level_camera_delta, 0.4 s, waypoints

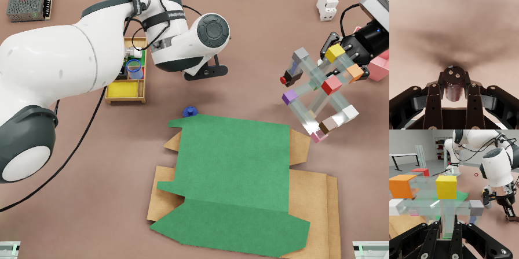R 300 633 413, -80 44 -42, -47 -1 88, 24. L 11 812 624, -9 85 52, -98 1 -19, 30. Camera 834, 1 92 40, 100 -1 0

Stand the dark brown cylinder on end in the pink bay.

R500500500500500500476 L483397502494485477470
